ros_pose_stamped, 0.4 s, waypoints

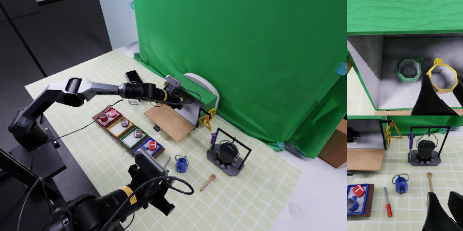R 251 -289 218, 83 2 -56, 3 -100 1, 20. L 568 5 84, 72 1 -69, 0 -100 -2, 31. Camera 125 -444 698, 45 48 -75, 74 -68 0
right_pose: {position: {x: 0.2511, y: -0.2887, z: 0.2177}, orientation: {x: -0.883, y: -0.017, z: -0.469, w: 0.005}}
right_gripper: {position: 0.0199}
left_pose: {position: {x: 0.5681, y: 0.0050, z: 0.0843}, orientation: {x: -0.920, y: 0.005, z: -0.391, w: 0.010}}
left_gripper: {position: 0.0315}

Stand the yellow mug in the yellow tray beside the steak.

right_pose: {position: {x: 0.2520, y: -0.2894, z: 0.2147}, orientation: {x: -0.886, y: -0.017, z: -0.463, w: 0.004}}
right_gripper: {position: 0.0203}
left_pose: {position: {x: 0.5132, y: 0.0063, z: 0.1039}, orientation: {x: -0.923, y: 0.052, z: -0.380, w: -0.012}}
left_gripper: {position: 0.0207}
